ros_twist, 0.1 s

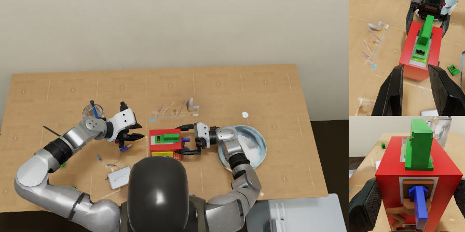R 259 -47 116, 0 99 -13, 100 0 -2, 72. L 266 66 207, 16 -74 -65, -97 -26 5, 27. Camera -42 -15 1046, 39 -3 -92, -4 -100 1

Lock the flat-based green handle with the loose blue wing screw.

right_twist: {linear: {x: 0.000, y: 0.000, z: 0.000}, angular: {x: 0.00, y: 0.00, z: 0.00}}
right_gripper: {position: 0.032}
left_twist: {linear: {x: 0.004, y: 0.177, z: -0.134}, angular: {x: -0.19, y: -0.21, z: 0.58}}
left_gripper: {position: 0.027}
